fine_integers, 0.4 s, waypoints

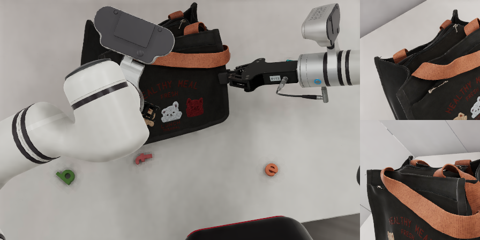R 402 -78 148, 25 85 -47, 60 -52 -61, 8. L 348 94 260, 29 -4 -96, -52 -84 -13, 9. Camera 100 59 1038, 26 -4 -97, -17 -99 0
40234,-7812,14835,-20566,-5433,-6632,844,34798,9412,26032,-29377,8642,-4565,897

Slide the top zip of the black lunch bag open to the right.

38307,-6658,16352,-21097,-3277,-3797,0,29993,18286,22281,-29354,9594,-3765,900
